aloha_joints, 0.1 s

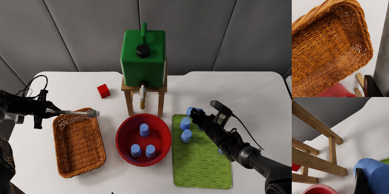R joints 9 92 -33 -24 -23 61, 388 -190 167, 80 29 -52, -11 -79 -60, 35. L joints 29 101 -73 -36 63 -38, 373 366 170, 30 -40 -86, 94 -3 34, 14. Camera -6 -23 896, 54 4 -84, 5 -100 -2
[0.510, 1.767, -1.278, -0.628, 1.101, -0.672, 0.14, 0.163, 1.613, -0.571, -0.413, -0.399, 1.058, 0.35]

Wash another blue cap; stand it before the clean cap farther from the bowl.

[0.510, 1.767, -1.278, -0.628, 1.101, -0.672, 0.00, 0.138, 1.565, -0.542, -0.239, -0.248, 0.836, 0.00]
